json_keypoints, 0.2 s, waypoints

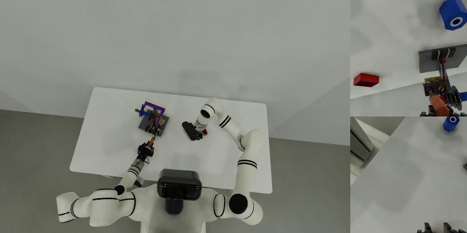R 353 -104 192, -8 12 -99, 86 52 0, 25. L 299 143 182, 83 -32 -45, 42 90 14, 20. Camera 19 3 1282, 38 0 -92, 3 -100 1
{"right": {"points": [362.1, -117.8, 311.2, 333.9, -115.2, 192.4, 372.1, -92.3, 192.2]}, "left": {"points": [199.4, 180.5, 236.9, 307.6, 160.5, 185.1, 291.1, 124.9, 179.5]}}

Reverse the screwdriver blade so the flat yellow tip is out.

{"right": {"points": [362.0, -117.6, 311.1, 333.5, -115.5, 192.4, 372.6, -92.0, 192.2]}, "left": {"points": [202.2, 177.9, 233.2, 306.0, 149.3, 179.4, 297.8, 131.3, 176.7]}}
